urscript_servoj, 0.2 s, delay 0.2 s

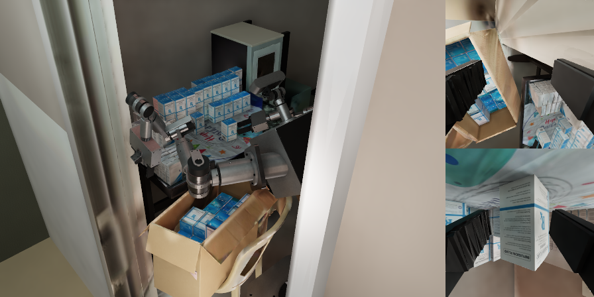R joints -54 13 71 -96 165 11 81, 572 -288 60, 60 70 -39, -76 65 0, 64. L joints -54 87 -111 -109 115 148 7, 309 458 299, 27 0 -96, 96 4 27, 72. Camera -823 1008 1222, 63 -53 -56, -64 -77 0
servoj([-0.9479, 0.2353, 1.2312, -1.6798, 2.8837, 0.2002, 1.4222]) # right
rq_move(28) # right
servoj([-0.9391, 1.5140, -1.9395, -1.9047, 2.0102, 2.5906, 0.1234]) # left
rq_move(1) # left

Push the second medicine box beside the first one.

servoj([-0.8041, 0.5443, 0.9623, -2.0284, 2.7614, -0.7929, 1.4386]) # right
rq_move(73) # right
rq_move(4) # left
